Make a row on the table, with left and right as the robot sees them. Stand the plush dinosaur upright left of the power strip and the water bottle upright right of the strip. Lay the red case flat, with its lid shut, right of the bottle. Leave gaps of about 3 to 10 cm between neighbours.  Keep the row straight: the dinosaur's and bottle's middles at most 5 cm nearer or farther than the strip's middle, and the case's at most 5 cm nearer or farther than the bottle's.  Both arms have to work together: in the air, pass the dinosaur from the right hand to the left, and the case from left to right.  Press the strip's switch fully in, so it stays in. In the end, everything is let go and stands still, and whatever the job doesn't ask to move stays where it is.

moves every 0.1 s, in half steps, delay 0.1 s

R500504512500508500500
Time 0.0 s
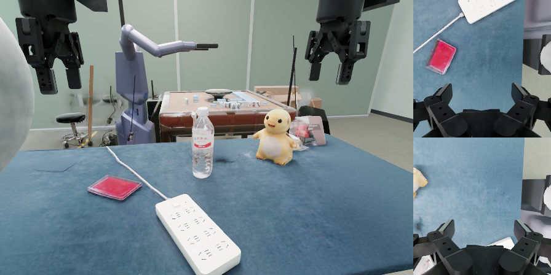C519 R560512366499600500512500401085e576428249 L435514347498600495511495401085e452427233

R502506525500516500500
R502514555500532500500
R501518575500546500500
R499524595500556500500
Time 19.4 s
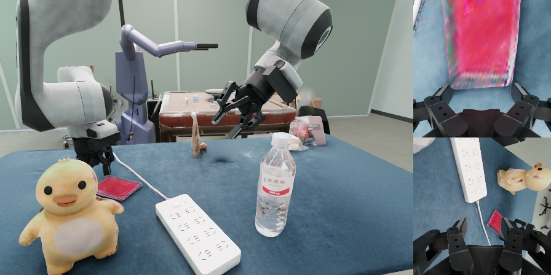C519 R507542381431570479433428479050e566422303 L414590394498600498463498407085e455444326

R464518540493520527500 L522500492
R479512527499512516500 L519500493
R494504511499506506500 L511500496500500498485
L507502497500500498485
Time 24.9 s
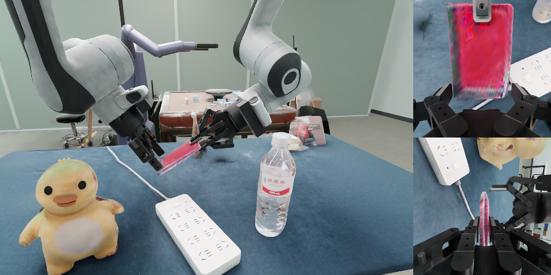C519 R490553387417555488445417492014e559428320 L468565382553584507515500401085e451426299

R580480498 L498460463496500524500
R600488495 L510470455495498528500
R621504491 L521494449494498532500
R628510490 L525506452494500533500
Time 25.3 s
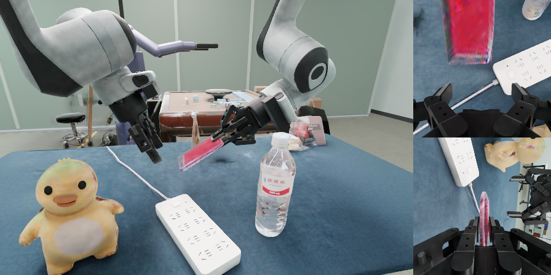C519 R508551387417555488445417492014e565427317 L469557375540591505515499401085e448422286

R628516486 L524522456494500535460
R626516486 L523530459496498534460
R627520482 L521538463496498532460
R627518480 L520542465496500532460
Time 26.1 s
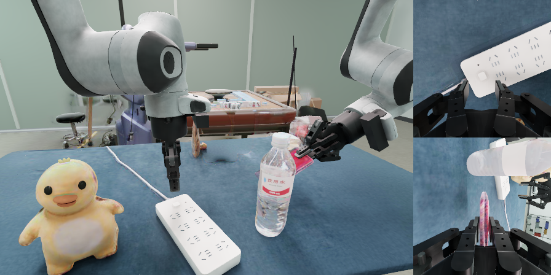C519 R562560378417555488445417492014e579429322 L479568359502600498516498401035e453421285

R576520416 L500504502500500502469
R560520413500496502490 L498504502500500500478
R537528431 L498504502500500500487
R525534452 L498504502
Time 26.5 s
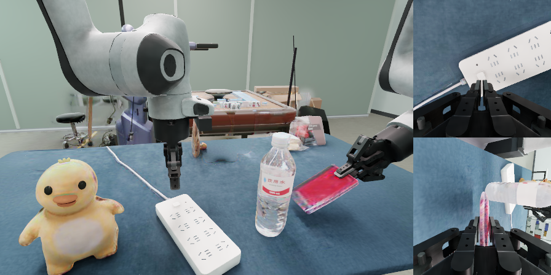C519 R578565361417555487446416492014e585430322 L480568359500600498516498401003e453422286

R510536479 L498504502
R502530490 L500504502
R500518502502500500521
R501510504502500500521
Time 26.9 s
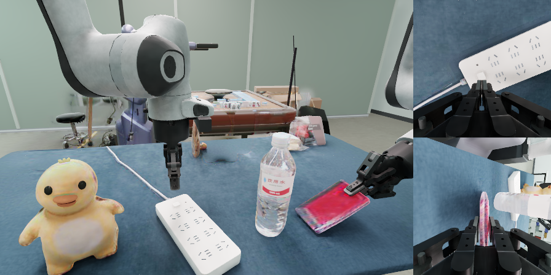C519 R580572356417555487446416491014e587433326 L480569359500600498516498401002e453422286

R508514503500500500520
R511520504500500500511
R523530506
R529534509
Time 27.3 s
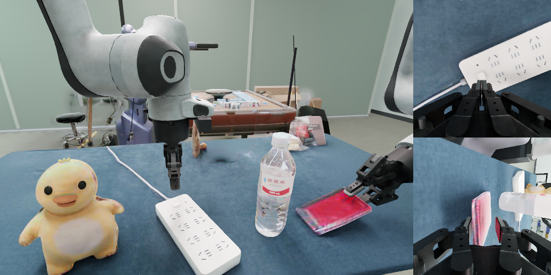C519 R582575357418556487445417491034e588435329 L480569359500600498516498401002e453422286

R533530510
R533522510
R531508508
R530500505
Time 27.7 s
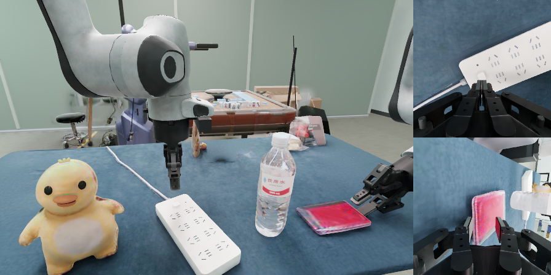C519 R589581358418556487445417491034e592441335 L480569359500600498516498401002e453422286

R520496502
R512498502
R504498499
hold
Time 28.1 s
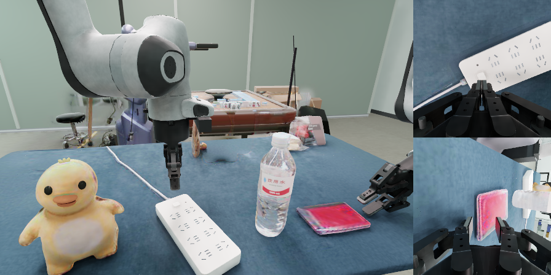C519 R592581359418556487445417491034e593442336 L480569359500600498516498401002e453422286

hold
hold
hold
hold
hold
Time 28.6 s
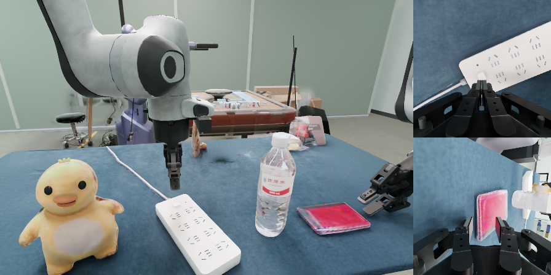C519 R593581359418555487445417491034e594442336 L480569359500600498516498401002e454422286

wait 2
R506490501 L500506500
R512482502 L500514500
R517454505 L500528502
R520434503 L500536502
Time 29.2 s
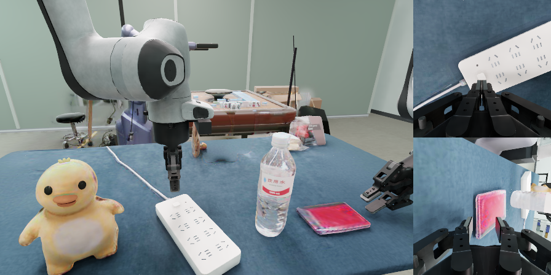C519 R594579359418555487446416491034e593441334 L479571359500600498516498401002e454422288

R518408503 L502538502
R512398500 L502534502
R502410498 L502522502
R498426498 L502516500
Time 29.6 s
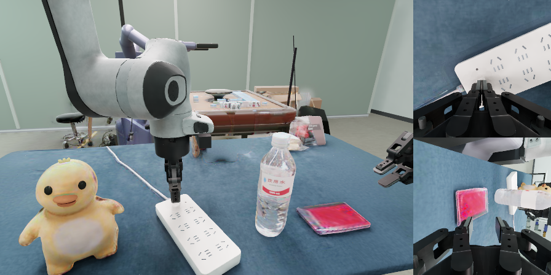C519 R598560360417555487446416491034e591433323 L479578359500600498516498401002e458425295

R496458497 L502508500
R496476497 L500508500
R496492499 L500508500
R496498499 L500508500
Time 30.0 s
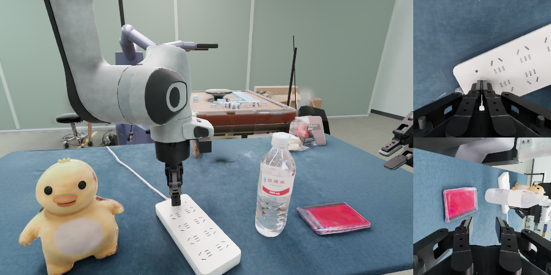C519 R598551360417555487446416491034e589428316 L480580359500600498516498401002e459426297

L500506500
L500506500
L500506500
L500506500
L500506500
L500506500
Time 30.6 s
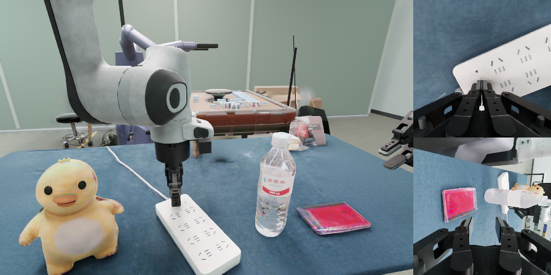C519 R598551360418555487446416491034e589428316 L480580359500600498516498401002e458426296

L500506500
L500506500
L500506500
L500506500
L500490500
L500472500
L500430500500500502540
L498400498500500502540
L497388495500500502540
L497396493500500500540
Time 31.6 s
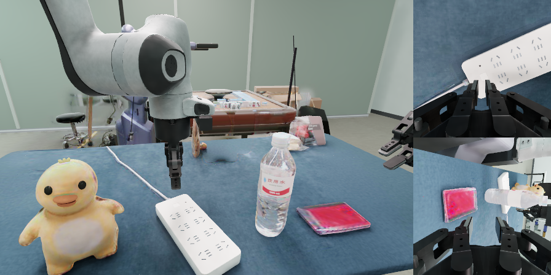C519 R598551360418555487446417491034e589428316 L480565360500600499516499401016e453422285

L497428495500500500540
L498452498498500502540
L498484498498500502540
L500496500500500502540
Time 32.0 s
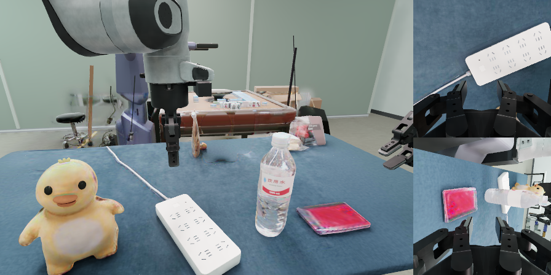C519 R598551360418555487446417491034e589428316 L480551360500600498515498401049e447419271

L498500498500500500532
L498500498500500500524
L498500498500500500516
L498500498502500500508
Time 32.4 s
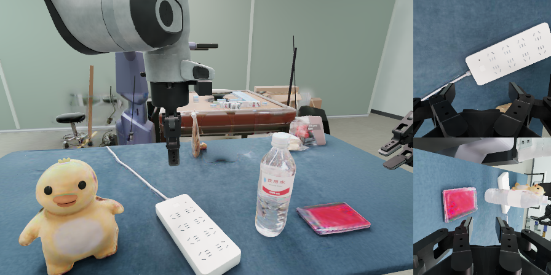C519 R598551360418555487446417491034e589428316 L480551360500600498515498401081e447419271

hold
hold
hold
hold
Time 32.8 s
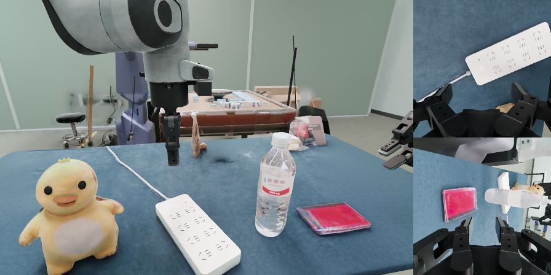C519 R598551360418555487446417491034e589428316 L480551359500600498515498401085e446419271

hold
hold
hold
hold
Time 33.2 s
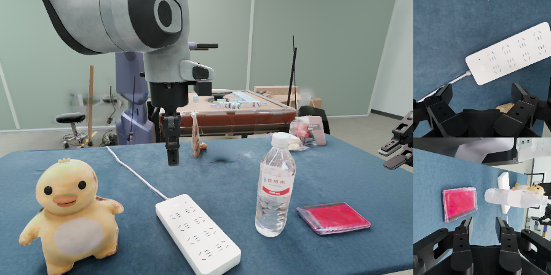C519 R598551360418555487446417491034e589428316 L480551359500600499515499401085e446419271

hold
hold
hold
hold
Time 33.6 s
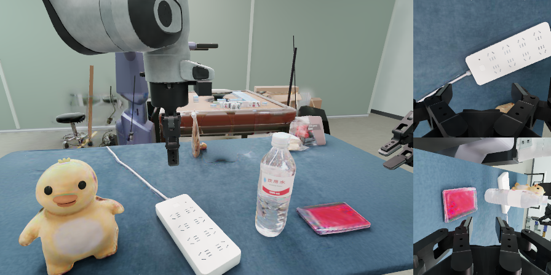C519 R598551360418555487446417491034e589428316 L480551359500600499515499401085e446419271

hold
hold
hold
hold
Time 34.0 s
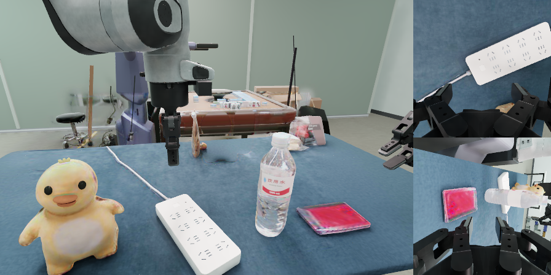C519 R598551360418555487446417491034e589428316 L480551359500600499515499401085e446419271

done
